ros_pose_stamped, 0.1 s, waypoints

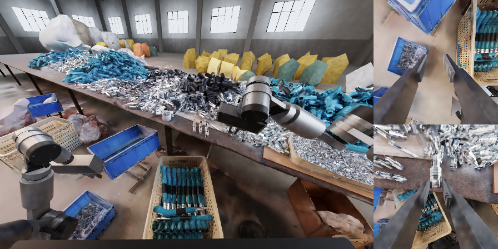R 599 -219 97, 51 -14 -85, -42 -90 -10, 20. L 473 395 -56, 28 0 -96, 0 -100 0, 27. Base. Camera 137 0 449, 83 -1 -56, -1 -100 1
right_pose: {position: {x: 0.5990, y: -0.2194, z: 0.0972}, orientation: {x: 0.935, y: -0.220, z: 0.277, w: 0.010}}
right_gripper: {position: 0.0198}
left_pose: {position: {x: 0.4732, y: 0.3948, z: -0.0560}, orientation: {x: -0.990, y: 0.001, z: -0.141, w: 0.000}}
left_gripper: {position: 0.0274}
base: {forward: 0.0000, left: 0.0000, turn_left: 0.000}

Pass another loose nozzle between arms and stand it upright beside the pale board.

right_pose: {position: {x: 0.6094, y: -0.1042, z: 0.1299}, orientation: {x: 0.928, y: 0.056, z: 0.363, w: -0.057}}
right_gripper: {position: 0.0000}
left_pose: {position: {x: 0.4736, y: 0.3945, z: -0.0569}, orientation: {x: -0.990, y: 0.001, z: -0.144, w: 0.000}}
left_gripper: {position: 0.0286}
base: {forward: 0.0000, left: 0.0000, turn_left: -0.001}
